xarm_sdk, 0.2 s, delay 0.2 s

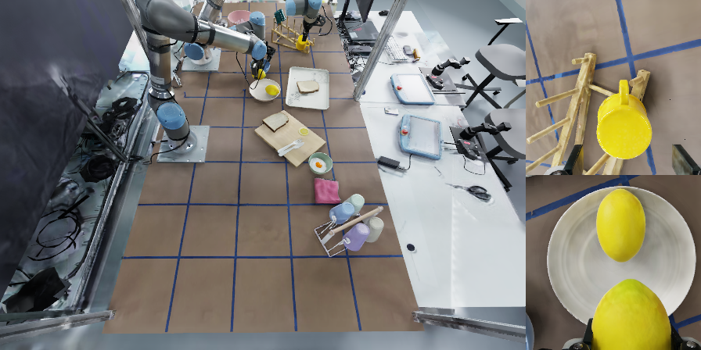R 400 57 122, 0 0 -100, -34 -94 0, 57. L 709 435 148, 0 51 -86, -21 -84 -50, 78. Camera 423 -1126 1010, 1 49 -87, 100 0 1
right.set_servo_cartesian([399.7, 57.4, 122.2, -180.0, 0.2, -19.7])
right.set_gripper_position(554)
left.set_servo_cartesian([709.4, 434.6, 148.2, -149.9, 6.0, -10.3])
left.set_gripper_position(754)

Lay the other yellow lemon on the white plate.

right.set_servo_cartesian([397.3, 58.5, 104.1, -180.0, 0.3, -19.6])
right.set_gripper_position(162)
left.set_servo_cartesian([709.4, 434.6, 148.2, -149.8, 6.0, -10.2])
left.set_gripper_position(752)
